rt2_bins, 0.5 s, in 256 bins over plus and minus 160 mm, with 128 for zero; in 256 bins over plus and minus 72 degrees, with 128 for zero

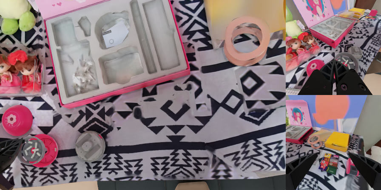R 262 -403 208, 75 33 -57, 39 -92 -2, 89. L 205 369 102, 54 -51 -67, -69 -72 0, 3. Camera 147 -18 904, 17 12 -98, -8 -99 -13

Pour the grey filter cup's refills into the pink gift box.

0 128 128 128 128 128 128 2 161 82 124 129 119 109 255
